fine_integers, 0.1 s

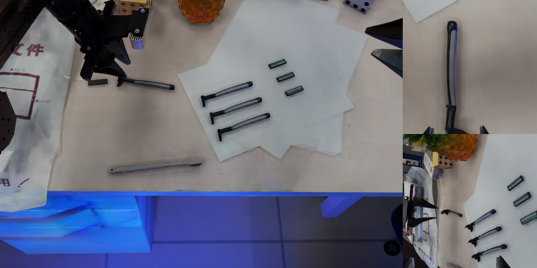R 411 -306 193, 49 73 -48, -3 -53 -85, 54. L 456 107 57, -11 -47 -87, -99 17 4, 28. Camera -1 -1 697, 44 -5 -89, -1 -100 5
41089,-30618,19315,-20840,3318,-5215,5416,45608,10724,5717,17548,-20564,4116,2843

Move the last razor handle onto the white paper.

41080,-30613,19364,-20840,3255,-5225,5552,45875,9576,6837,17064,-20337,4962,2932
